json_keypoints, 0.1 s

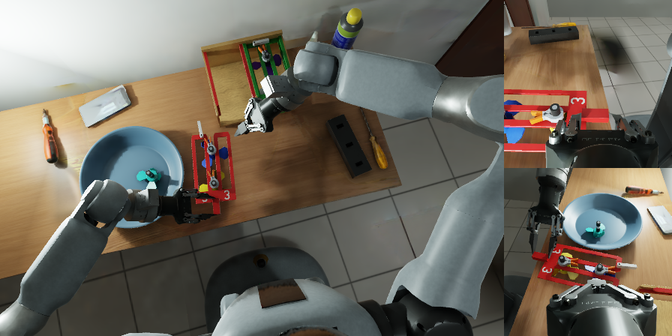R 465 14 199, -11 63 -77, 99 17 0, 0. L 307 113 97, -8 -76 -65, -100 8 3, 44. Camera 160 34 1109, 22 -4 -97, -19 -98 0
{"right": {"points": [477.9, -61.8, 291.3, 455.3, 12.5, 199.3, 475.0, 15.8, 199.3]}, "left": {"points": [316.3, 203.6, 174.9, 275.0, 115.4, 97.7, 339.2, 110.5, 95.8]}}

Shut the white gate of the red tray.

{"right": {"points": [498.7, -8.4, 279.9, 481.8, 67.3, 187.9, 501.7, 69.1, 187.9]}, "left": {"points": [287.7, 170.1, 193.3, 276.5, 79.0, 115.3, 296.5, 79.2, 114.7]}}
